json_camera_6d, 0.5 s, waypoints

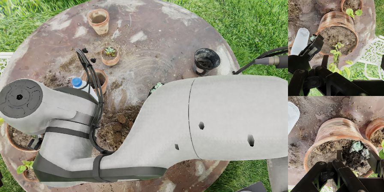R -299 111 626, -29 32 90, -36 84 -41, 51. L -354 183 413, -16 -5 99, -93 33 -13, 89. Camera 841, 0 -42 -91
{"right": {"position": [-0.299, 0.111, 0.626], "rotation": [0.887, 0.444, 0.126, -0.362, 0.838, -0.409], "gripper": 0.051}, "left": {"position": [-0.354, 0.183, 0.413], "rotation": [0.320, 0.943, 0.095, -0.934, 0.331, -0.133], "gripper": 0.089}}

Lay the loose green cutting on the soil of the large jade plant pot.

{"right": {"position": [-0.318, 0.095, 0.642], "rotation": [0.889, 0.430, 0.158, -0.344, 0.854, -0.391], "gripper": 0.050}, "left": {"position": [-0.354, 0.183, 0.413], "rotation": [0.320, 0.943, 0.095, -0.934, 0.331, -0.133], "gripper": 0.089}}
